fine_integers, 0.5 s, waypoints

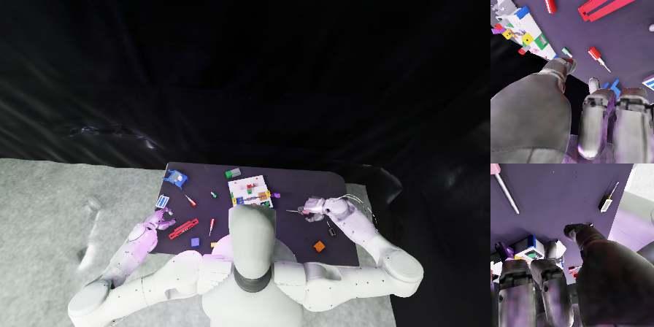R 346 -272 168, -11 14 -98, -77 -64 0, 21, tips -38 -80 198, -34 -106 195, -18 -75 99, 1 -78 91, 19 -87 80. L 287 421 147, 30 -50 -81, 73 67 -15, 31, tips -44 76 197, -42 115 198, -17 75 101, 3 76 93, 21 82 84. Camera -86 36 1324, 53 2 -85, 8 -100 2
34560,-27225,16815,-27643,12956,2504,2133,-3791,-7969,19754,-3405,-10614,19541,-1756,-7466,9887,112,-7829,9054,1933,-8685,8012,28681,42057,14738,9937,24010,-5057,3085,-4400,7611,19734,-4229,11486,19761,-1658,7480,10082,284,7553,9271,2060,8247,8411

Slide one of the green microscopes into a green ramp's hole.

34570,-27212,16834,-27632,12970,2505,2307,-3757,-8049,19719,-3396,-10588,19529,-1756,-7465,9888,112,-7829,9054,1933,-8685,8012,26863,47819,7435,9860,24368,-3328,3366,-4380,7651,19721,-4211,11438,19745,-1658,7480,10082,284,7553,9271,2060,8247,8411
